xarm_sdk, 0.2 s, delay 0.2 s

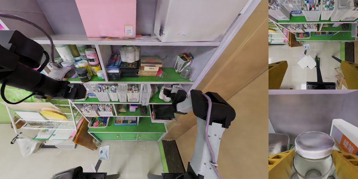R 573 -331 139, 100 -3 -8, -3 -100 0, 65. L 272 286 364, 46 1 -89, 1 -100 0, 94. Camera 42 7 610, 74 0 -67, 0 -100 1
right.set_servo_cartesian([573.1, -330.6, 139.2, 176.7, -85.2, 1.3])
right.set_gripper_position(592)
left.set_servo_cartesian([272.2, 286.2, 364.3, -179.7, -27.3, 0.6])
left.set_gripper_position(850)

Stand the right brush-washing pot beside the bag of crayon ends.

right.set_servo_cartesian([573.7, -329.8, 117.1, 182.0, -82.9, -3.9])
right.set_gripper_position(474)
left.set_servo_cartesian([272.4, 286.2, 364.5, -179.7, -27.4, 0.5])
